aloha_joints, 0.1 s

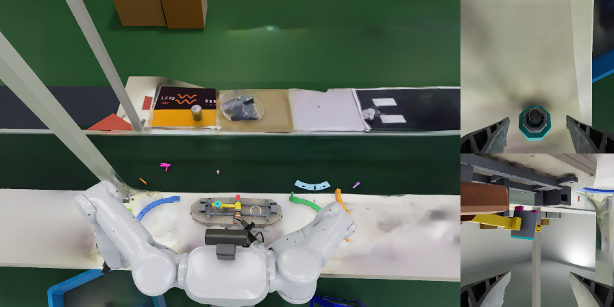R joints -26 -49 -55 -122 -150 34 67, 258 14 138, 70 70 -14, -71 70 1, 45. L joints 162 44 -59 -115 -36 36 24, 117 565 28, 13 54 -83, -97 25 1, 45. Camera -124 -32 1317, 53 4 -85, 3 -100 -2
[2.820, 0.767, -1.034, -2.003, -0.625, 0.621, 0.416, 0.54, -0.451, -0.863, -0.963, -2.128, -2.612, 0.598, 1.173, 0.54]

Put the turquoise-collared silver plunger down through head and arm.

[2.835, 0.751, -1.054, -1.978, -0.619, 0.621, 0.407, 0.50, -0.451, -0.863, -0.963, -2.128, -2.612, 0.598, 1.173, 0.55]
